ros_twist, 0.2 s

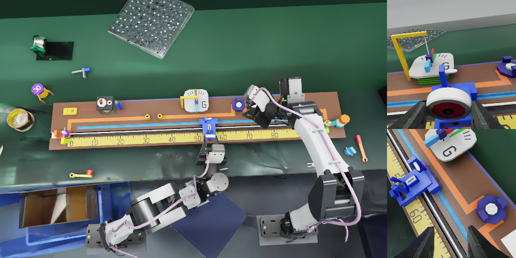R 395 -179 163, 28 62 -74, 83 -53 -14, 27. L 313 -46 108, 100 -3 -8, -4 -99 -11, 35. Camera 81 24 1084, 27 -1 -96, -5 -100 0

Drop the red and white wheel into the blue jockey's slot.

right_twist: {linear: {x: 0.000, y: 0.000, z: 0.000}, angular: {x: 0.00, y: 0.00, z: 0.00}}
right_gripper: {position: 0.028}
left_twist: {linear: {x: 0.010, y: -0.009, z: -0.053}, angular: {x: -0.03, y: -0.03, z: -0.01}}
left_gripper: {position: 0.000}
